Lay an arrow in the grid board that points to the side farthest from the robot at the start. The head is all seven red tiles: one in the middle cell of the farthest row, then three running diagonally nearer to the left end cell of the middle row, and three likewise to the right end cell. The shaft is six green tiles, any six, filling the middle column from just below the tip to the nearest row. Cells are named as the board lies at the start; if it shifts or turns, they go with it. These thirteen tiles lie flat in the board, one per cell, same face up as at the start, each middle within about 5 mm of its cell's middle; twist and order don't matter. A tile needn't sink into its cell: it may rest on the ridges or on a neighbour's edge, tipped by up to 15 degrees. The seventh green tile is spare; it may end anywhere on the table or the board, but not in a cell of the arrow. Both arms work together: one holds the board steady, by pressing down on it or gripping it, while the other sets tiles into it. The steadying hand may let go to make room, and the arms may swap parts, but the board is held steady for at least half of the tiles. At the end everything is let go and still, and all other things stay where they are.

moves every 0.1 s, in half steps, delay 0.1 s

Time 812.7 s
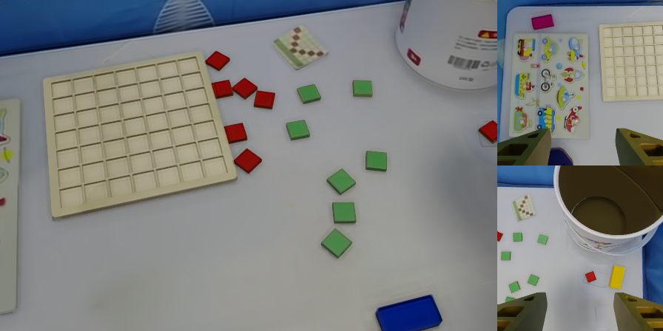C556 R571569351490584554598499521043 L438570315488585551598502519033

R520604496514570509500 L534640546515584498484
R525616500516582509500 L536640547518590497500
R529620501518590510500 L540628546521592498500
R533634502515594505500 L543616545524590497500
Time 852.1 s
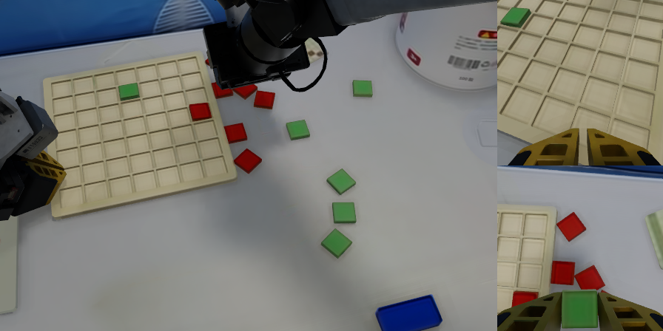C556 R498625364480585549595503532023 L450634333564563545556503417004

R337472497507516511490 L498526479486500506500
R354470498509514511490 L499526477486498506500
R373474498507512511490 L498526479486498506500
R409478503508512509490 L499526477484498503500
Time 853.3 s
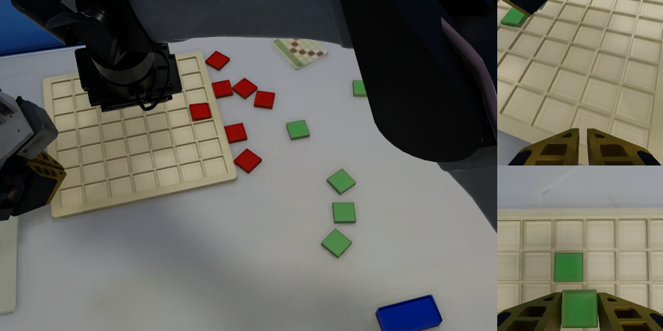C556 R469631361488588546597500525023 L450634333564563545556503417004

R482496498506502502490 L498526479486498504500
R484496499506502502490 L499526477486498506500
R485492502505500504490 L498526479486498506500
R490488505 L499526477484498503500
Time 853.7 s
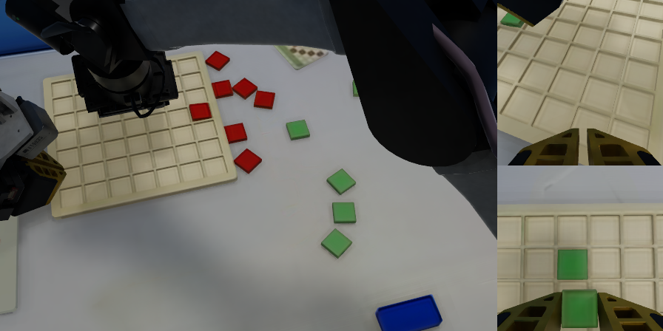C556 R468632360488588547597499525023 L450634333564563545556503417004

R494490506 L501526477484498503500
R497492503 L498526479486498506500
R497496501 L498526479486498506500
L499526477486498506500
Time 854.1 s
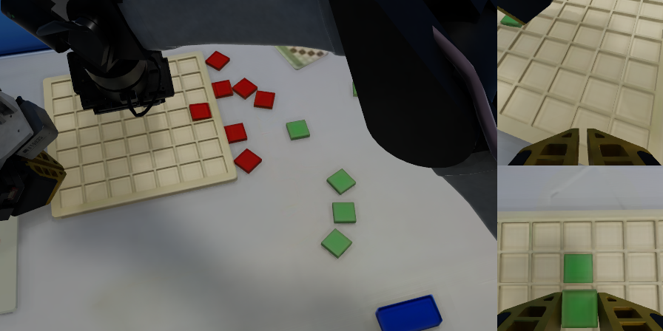C556 R467631360487587548597500525023 L450634333564563545556503417004

L499526477486500506500
R499510497499500497505 L501526477486500504500
R497522495 L498526479486498506500
R498528493497498495500 L498526479486498506500
R500530492495498494500 L498526479486498504500
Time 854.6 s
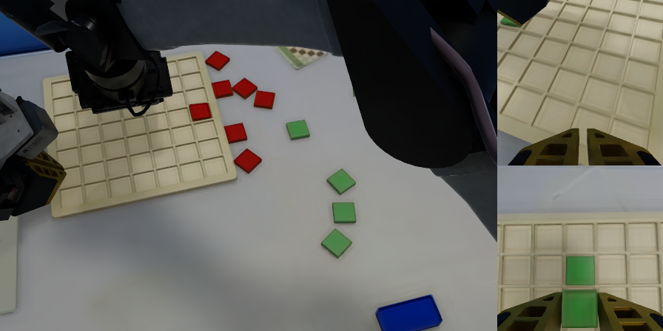C556 R466631361487586549597500525023 L450634333564563545556503417004

R502522494 L499526477486498504500
R501512496 L499526477486498506500
R499506496 L498526479486498506500
R499506496 L499526477484498503500
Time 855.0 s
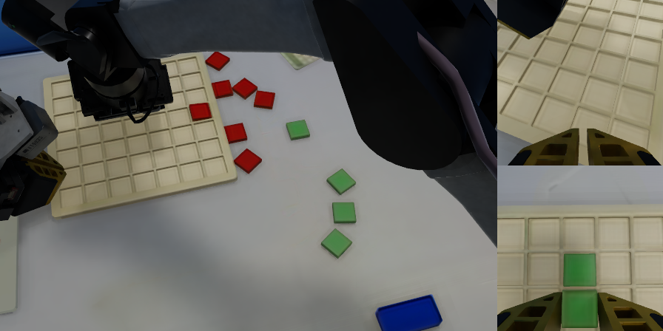C556 R466634360488587548597499525023 L450634333564563545556503417004

R502506494 L499526477484498503500
R502508494 L498526479486498506500
R502508494 L498526479486498506500
R502506494 L498526479486498506500
R501506496 L499526477486498506500
R499504496 L499526477486500504500
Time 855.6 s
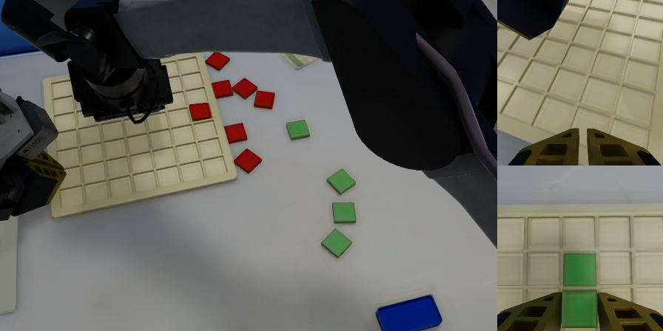C556 R466634360489587548597499525023 L450634333564563545556503417004

L501526477484500503500
L498526479486498506500
L498526479486498506500
L498526479484498503500
L498526479486498504500
R502500501500500500514 L498526479486498506500
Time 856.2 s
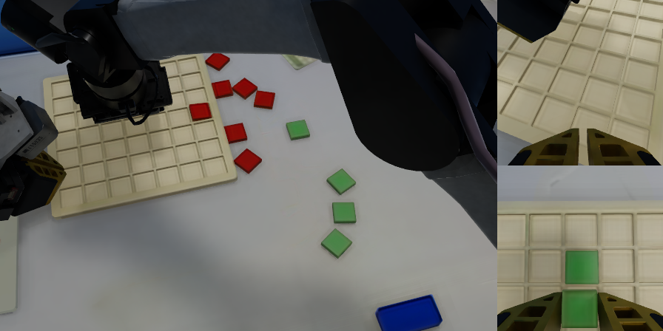C556 R466634360489588547597499525023 L450634333564563545556503417004

R502500501500500500511 L498526479486498506500
R502500501500500500505 L498526479486498504500
L499526477486498506500
L498526479486498506500
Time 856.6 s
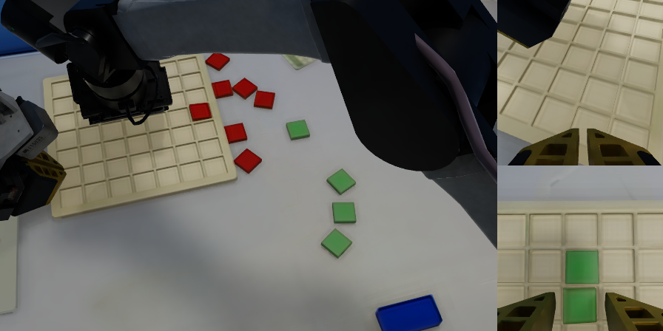C556 R466634360489588547597499525034 L450634333564563545556503417004

L499526477484498503500
L499526477484498503500
R497460503504500508500 L498526479486498506500
R492418506510500516500 L498526479486498506500
R505416497510502516518 L499526477484498505500
R518414491509504518518 L499526477486498506500
R553428471508508515509 L498526479486498506500
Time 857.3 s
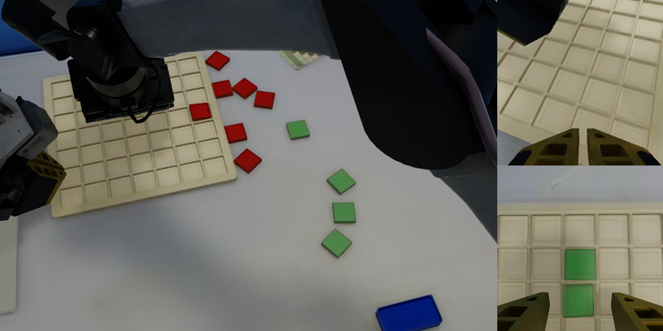C556 R467632359487587548597501525047 L450634333564563545556503417004

R584446453504512514500 L499526477486498506500
R612460437501516511500 L499526477484498503500
R620462431500518513500 L501526477484498503500
R627464429502520515500 L498526479486500506500
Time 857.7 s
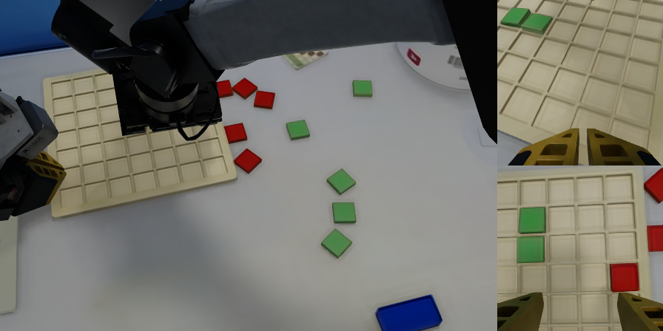C556 R480629352487587548597503522051 L450634333564563545556503417004

R630466427502520515500 L498526479486498506500
R632472426502520515500 L498526479486498506500
R630476426503520518500 L499526477484498505500
R622488431502520515500 L499526477486498506500
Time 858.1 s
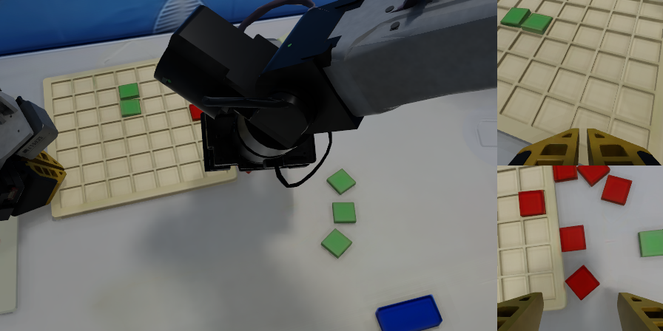C556 R506627336488587547599507513051 L450634333564563545556503417004

R615498435500520513500 L498526479486498506500
R588512452499516504500 L499526477486498506500
R568522465497514497500 L499526477484498503500
R542530480495510490500 L499526477484498503500
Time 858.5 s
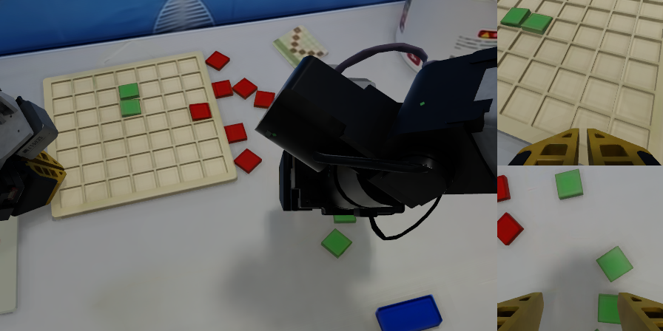C556 R525629325489588546599509506051 L450634333564563545556503417004

R531536487494506486500 L498526479486500506500
R518530495495504488500 L498526479486498506500
R518528495495504488500 L498526479486498506500
R514520496499504491500 L499526477484498505500
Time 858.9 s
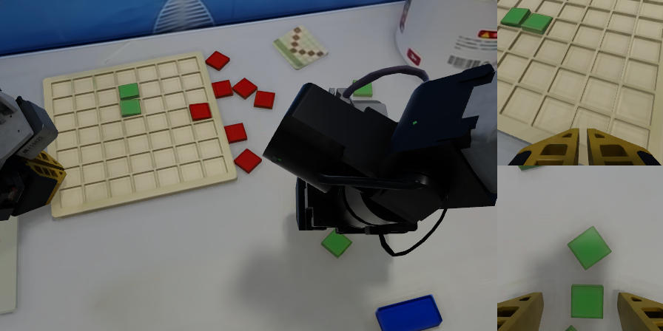C556 R529635323496591542600502503051 L450634333564563545556503417004

R513518498499504491500 L499526477486498506500
R511510499500504494500 L498526479486498506500
R508504500 L498526479486498506500
R508502500 L499526477484498505500
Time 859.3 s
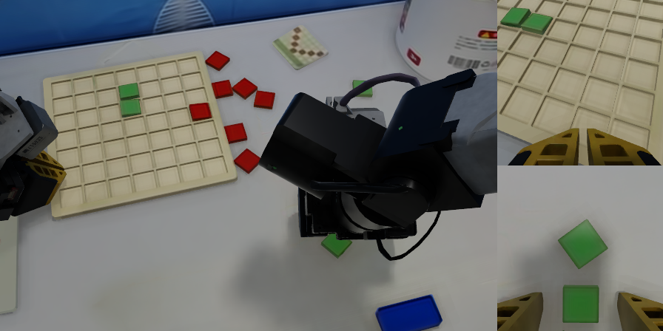C556 R530637322500592540600499503051 L450634333564563545556503417004

R508502500 L501526477484498503500
R508502500 L498526479486498506500
R508502500 L498526479486498506500
R508502500 L498526479486498506500
R506502502 L499526477484498503500
R506502502 L499526477484498503500
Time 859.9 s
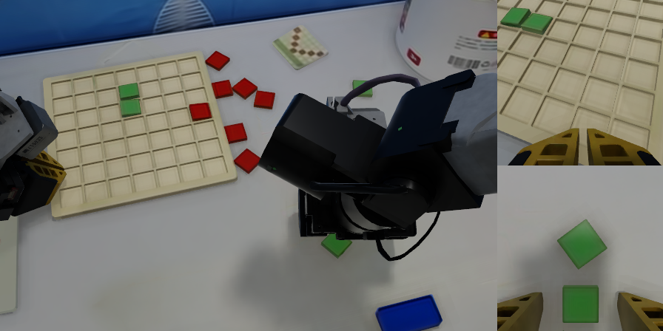C556 R530637322500591541600499502051 L450634333564563545556503417004

R504502501501500498460 L498526479486498506500
R504502501500500500460 L498526479486498506500
R504502499500500500471 L498526479486498506500
R504502499498500499478 L499526477486498506500
